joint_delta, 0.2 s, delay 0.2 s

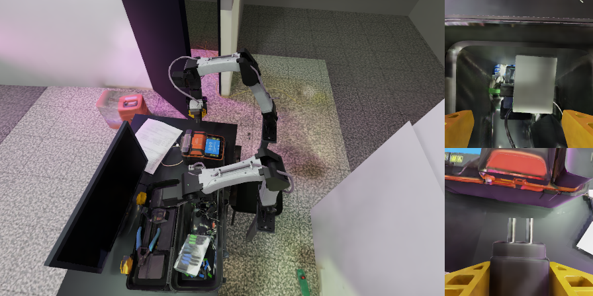R joints 1 118 105 -82 -26 -103, 374 -145 134, -9 44 -89, 97 23 1, 38. L joints 16 94 78 -77 22 97, 285 249 144, 5 -36 -93, -98 -18 1, 67. Camera 154 534 985, 7 -51 -86, -99 -14 0

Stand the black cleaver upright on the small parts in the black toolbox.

R634465607448501704462 L511549661442478290499
